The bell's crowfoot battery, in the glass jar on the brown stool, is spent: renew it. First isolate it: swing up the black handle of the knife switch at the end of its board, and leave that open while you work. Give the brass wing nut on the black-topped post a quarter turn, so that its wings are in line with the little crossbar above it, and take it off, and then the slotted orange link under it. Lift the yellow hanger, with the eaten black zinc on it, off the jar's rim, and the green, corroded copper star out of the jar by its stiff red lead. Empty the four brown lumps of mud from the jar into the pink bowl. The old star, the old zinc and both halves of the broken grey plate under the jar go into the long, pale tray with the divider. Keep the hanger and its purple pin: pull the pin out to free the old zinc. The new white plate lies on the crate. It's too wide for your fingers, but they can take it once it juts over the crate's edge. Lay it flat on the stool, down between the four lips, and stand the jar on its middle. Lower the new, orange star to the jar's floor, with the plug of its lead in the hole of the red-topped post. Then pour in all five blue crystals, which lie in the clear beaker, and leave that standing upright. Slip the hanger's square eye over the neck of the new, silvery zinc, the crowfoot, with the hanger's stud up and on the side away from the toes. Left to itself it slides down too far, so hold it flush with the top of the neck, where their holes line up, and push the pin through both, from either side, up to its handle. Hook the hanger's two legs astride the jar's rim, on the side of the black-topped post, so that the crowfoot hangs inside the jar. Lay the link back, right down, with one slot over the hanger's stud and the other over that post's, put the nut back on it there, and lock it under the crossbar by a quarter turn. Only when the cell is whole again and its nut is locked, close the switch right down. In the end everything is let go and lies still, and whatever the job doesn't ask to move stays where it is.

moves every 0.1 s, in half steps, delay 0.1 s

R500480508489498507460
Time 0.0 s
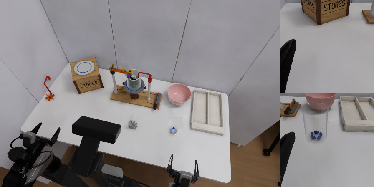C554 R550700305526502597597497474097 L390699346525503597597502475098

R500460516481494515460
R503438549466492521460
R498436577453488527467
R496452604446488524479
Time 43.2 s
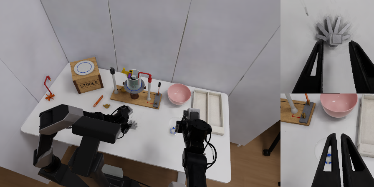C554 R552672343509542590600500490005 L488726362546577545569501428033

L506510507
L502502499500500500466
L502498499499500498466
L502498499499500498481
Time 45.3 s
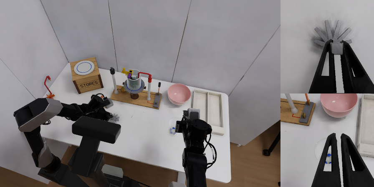C554 R552672343509542590600500490005 L459723373553576536556500417012

L480536503
L490534501
L498520499
L498508499
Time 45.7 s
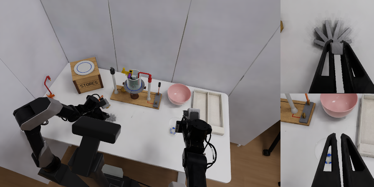C554 R552672343509542590600500490005 L455728374554576536555500417012

L498504499
L498504499
L498506499
L498506499
L498504499
L498504499
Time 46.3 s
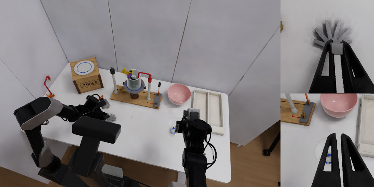C554 R552672343509542590600500490005 L455728375554576536555500417012

L498504499
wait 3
L500500500498500501522
L501500502500500500522
L490478494502500499517
L480454487
L483426498506500490500
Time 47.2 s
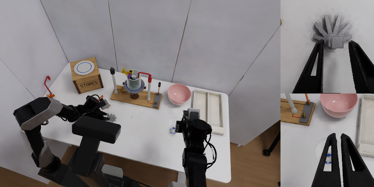C554 R552672343509542590600500490005 L453728373553578535555500417033

L493412514510500483500
L514404544514500476500
L531402562515500471500
L539404577517498471500
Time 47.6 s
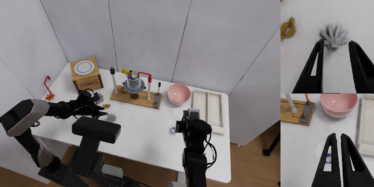C554 R552672343509542590600500490005 L454711378563568539554498416033

L541408578517498471500
L544414581518500473500
L545418585517500477500
L546424587515500479500
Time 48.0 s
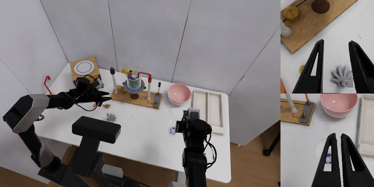C554 R552672343509542590600500490005 L461697391572553544554497416033

L546426589515502479500
L546428589516502481500
L546430589516500481500
L539442570512500484500
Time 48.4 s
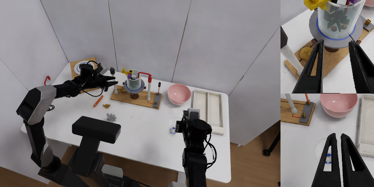C554 R552672343509542590600500490005 L471682411580537548552499415033

L531454554509500487500
L516472529504502493500
L507484511
L501490502
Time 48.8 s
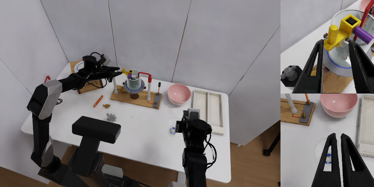C554 R552672343509542590600500490005 L475677417581532549551500414033

L502488499
L502490499
L502490499
L501492498
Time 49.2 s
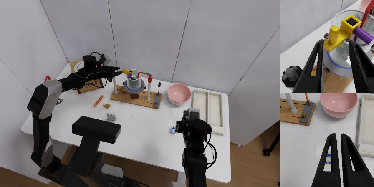C554 R552672343509542590600500490005 L475677418581531549551500414033

L499494498
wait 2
L514506505501500502500
L528512511501502504500
L534518518500504506500
L532526520498502509500
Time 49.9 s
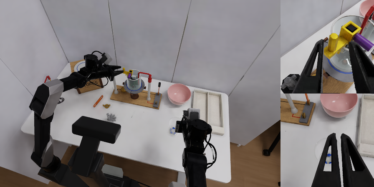C554 R552672343509542590600500490005 L479677419582532548550500414033

L518516514
L509504504
L502502499501500502467
L500498500502500499467
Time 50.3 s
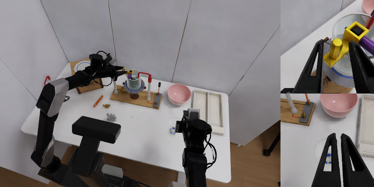C554 R552672343509542590600500490005 L481680421581535547550500414026

L500500500500500500481
L500498500500502500488
L499498498500502500488
L500498500502500499488
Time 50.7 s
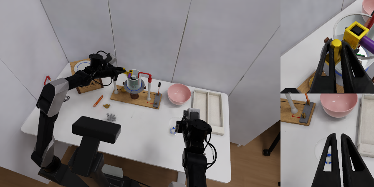C554 R552672343509542590600500490005 L481680421581535547550501414012

hold
hold
hold
hold
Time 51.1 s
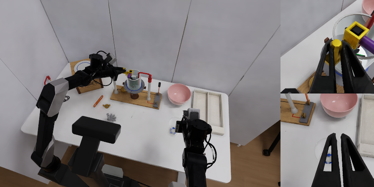C554 R552672343509542590600500490005 L481680421581535547550501414012

R500502500 L500484500
R500504500 L500470500
R499504498 L502460499
L500450500
L500446500505500495490
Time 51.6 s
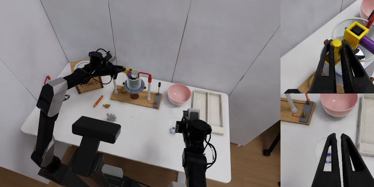C554 R552673343509542590600500490005 L481675421581536547550501413012

L501442502509500494490
L500442500509500494490
L498438501508500492490
L498462501507500494490
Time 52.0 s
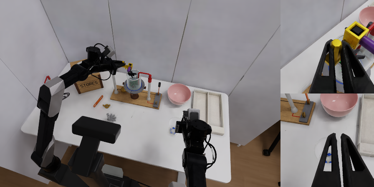C554 R552673343509542590600500490005 L481666421582531548550503414012

L500482500
L491496480500496500490
L483494459500492500490
L473488420499488498490
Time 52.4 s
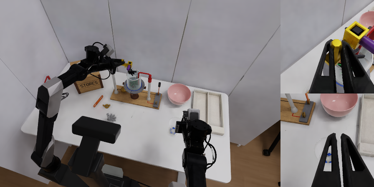C554 R552673342509542590600500490005 L480664419581529551552504415012

L465484400501484498490
R482516509497496505524 L468508393500482500490
R463530516495492512524 L476534399499480498490
R434554526492484519514 L487572419498480501490
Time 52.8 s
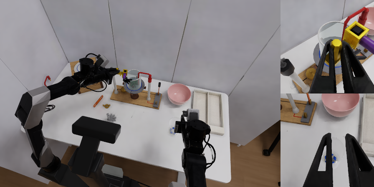C554 R550674343507542590600503491021 L474664403573528562563504423012

R415570533490480523500 L496596437497480503490
R404582536488478524500 L503606450497480503490
R402582536488478524500 L506610453497482503490
R401584534486476524500 L507610455497482503490
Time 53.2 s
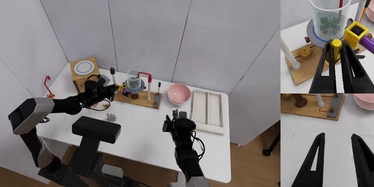C554 R533687350487545588598522503029 L473685390561530574576504435012

R404586536486478524500 L505610457497480503490
R404588536486478524500 L507610455499480502490
R403592534483478523500 L507610455499480502490
R405594531483478523500 L506600461497486503490
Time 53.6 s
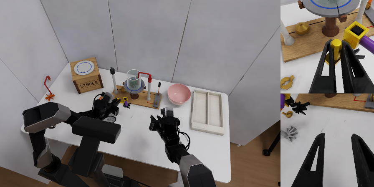C554 R515699357467545583590540514029 L473705383547530583586504449012

R405596531483478523500 L504586470497490503490
R407600531481480522500 L502560483500492500490
R407602531481480522500 L502546491
R424586526486484516500 L499538498
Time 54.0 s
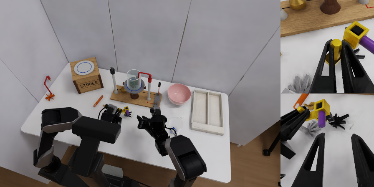C554 R497712364448541575578558523029 L474718378543531585588505453012

R443574519488488511500 L498536501
R470546510491492506500 L498522501
R486526504494496502500 L498508501
R497510503
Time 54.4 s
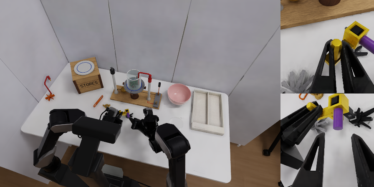C554 R490721365442542570574563524029 L474723378543531585588505453012

R497502503
hold
hold
hold
hold
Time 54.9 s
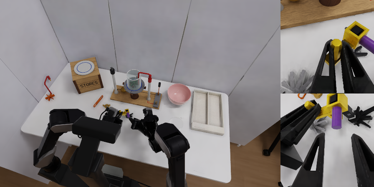C554 R490721366442542570574563523029 L474723379543531585588505453012

hold
R492506508
R484512519
R481518522
R481522522
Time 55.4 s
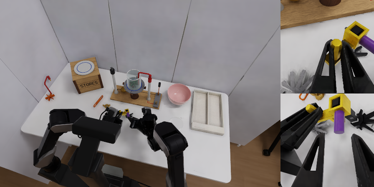C554 R487722368441542569573563524029 L474723379543531585588505453012

R481522524
R479522524498500499500
R479522524
R481524522
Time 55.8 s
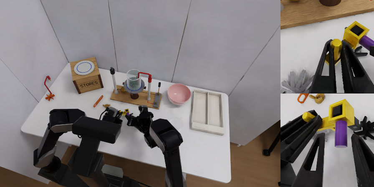C554 R483725373441541569573563525029 L474723379543531585588505454012

R489518513
R497512503
R502504501498500499470
R502502501498500499470
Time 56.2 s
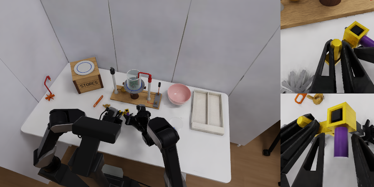C554 R481727375441542569573563524022 L474723379543531585588505454012

R504498501500502500484
R504500501500502500487
R502500501500500500487
R502498501500500500487
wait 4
R504500491
R507498480
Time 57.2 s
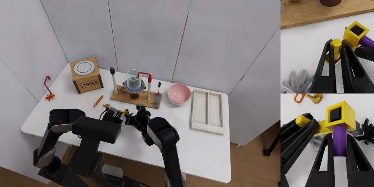C554 R481727374441543568573563524013 L474722379543531585589505454012

R510498475
R508498475
R506498476
R508498475
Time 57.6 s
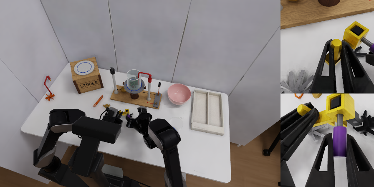C554 R483727370441543568573564524013 L474722378544531584588504453012

R508498475
R508498475
R502498485
R498498492
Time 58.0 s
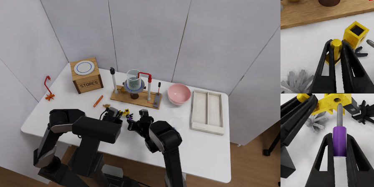C554 R485727366441543568574563524013 L474722378543531585588504453012

R497498497
hold
hold
hold
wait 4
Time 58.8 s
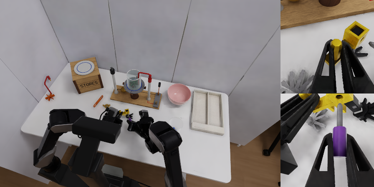C554 R485727366441543568574563524013 L474722378543531585588504453012

L499486504
L500474506
L502462506
L504460501
L504458499
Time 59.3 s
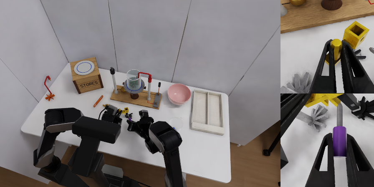C554 R485727366441543568574563524013 L473719379542532585589505454012

L505454497
L505446497
L505440497
L505438497
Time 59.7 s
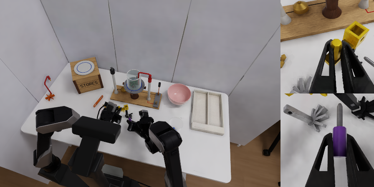C554 R485727366441543568574563524013 L473709379542532585588506454012

L503438497
R475500498500492500490 L465454486501490496490
R451500494502486499490 L430468477501480496490
R412500488502474499490 L411498468499476498490
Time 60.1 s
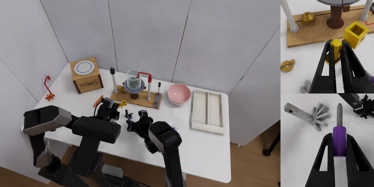C554 R482727365439543567573563525013 L469701378538531587591504459012

R385504480502464499490 L406520465499474498490
R398506483500468500490 L412550471498478501490
R427510490499476498490 L420566478499480502490
R459508492499486498490 L455566485499488502490
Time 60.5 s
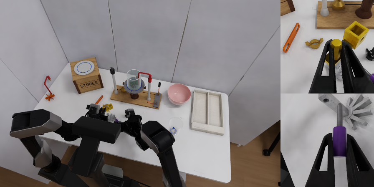C554 R463727363427542554566563541013 L448707373520530593598500479012

R477506492500492500490 L492562486499500504490
R490506494 L504538491
R495504497 L500518494
hold
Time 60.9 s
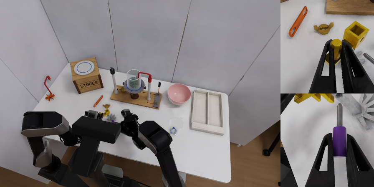C554 R461727362426542552565563542013 L447715371519531593598503479012

hold
hold
hold
hold
hold
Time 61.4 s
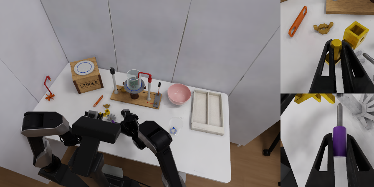C554 R461727362425542552565563543013 L447715371519531593598502479012

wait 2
L499502502500502500490
L495504505499504498490
L497512505
L495518503
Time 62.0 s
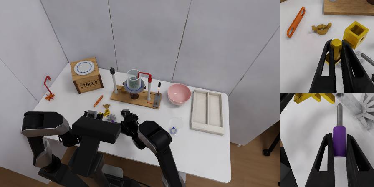C554 R461727362425542551565563543013 L447715371521530593597500478012

L498524501
L498524501
L499524502
L499522502
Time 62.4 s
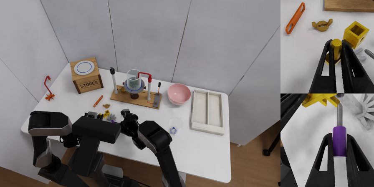C554 R461727362425542551565563543013 L447718371521530593597500478012

L499524502
L498524501
L498516501
L500508500
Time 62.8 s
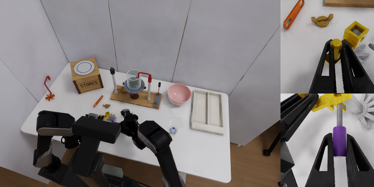C554 R461727362425542551565563543013 L447723371521531593597501478012

L501502502
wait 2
R501496502498504499490
R499492504498506499490
R499490504
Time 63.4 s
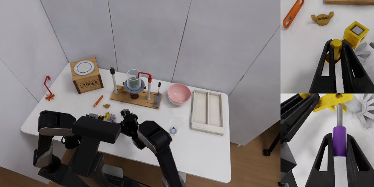C554 R461728362426544551566563541013 L447723371521531593597501477012

R501490502
R502494501
R502496501
R502496501
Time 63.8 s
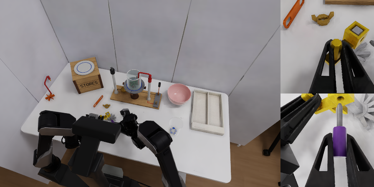C554 R460727362426543552566563541013 L447723371521531593597501477012

hold
hold
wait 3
R502502501498500499490
R505504505
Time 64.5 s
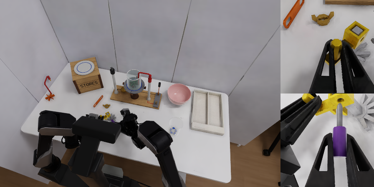C554 R461727362427544552566563541013 L447723371521531593597501477012

R503500505
R501500504
R501500504
R501500504
R501500504
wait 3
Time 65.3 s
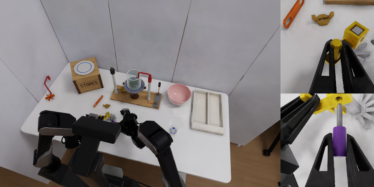C554 R461727362427544552567563540013 L447723371521531593597501477012

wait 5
R499498502498498499490
R497498503
R496498509
R494502510
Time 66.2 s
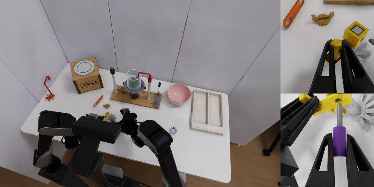C554 R460727363427545551567563540013 L447723371521531593597501477012

R496504507
R494506508
R492504510
R494502510
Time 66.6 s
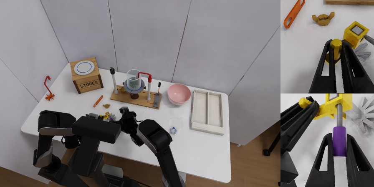C554 R459727365426545551566563540013 L446723372520531593598501479012

R495502512 L503500497
R493500514 L505500497
R500500500500500500490 L507500496
R500500500 L509498496
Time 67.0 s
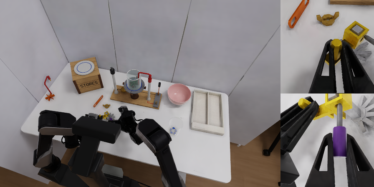C554 R458727365426546549566563540013 L445723372518531593598503480012

L509498496
L507498496
L507498496
R502496493 L507498496
R509494485 L507498496
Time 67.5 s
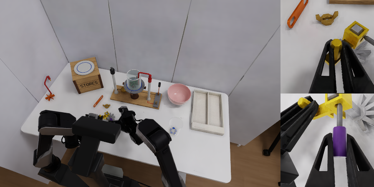C554 R458728365426546549566563540013 L445724372519531593598503479012

R511494480 L505498497
R512490482 L495498503
R509492487 L491500506
R503494495 L491500506
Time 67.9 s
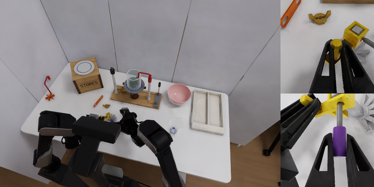C554 R460727362426546550566563540013 L447723371523531592597501476012

L493500504
L494500502
hold
hold
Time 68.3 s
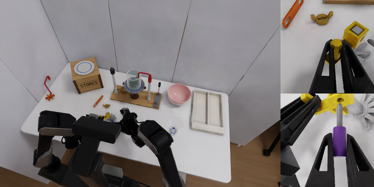C554 R460727362426545550566563540013 L447723371521531593597501477012

hold
hold
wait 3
R498508501501498498490
R495514503501494498490
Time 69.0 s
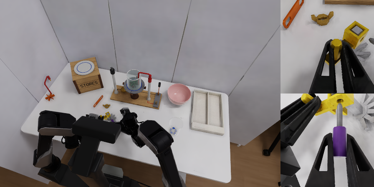C554 R460726362426545550566563541013 L447723371521531593597501477012

R497512503
R499510502
R499504502
hold
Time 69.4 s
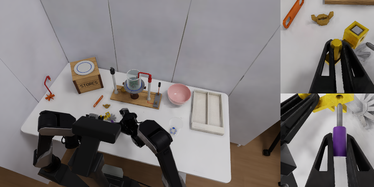C554 R460728362426546549566562542013 L447723371521531593597501477012

hold
R497502503
R493500504500502500490
R494500508
R493500512
R495502512
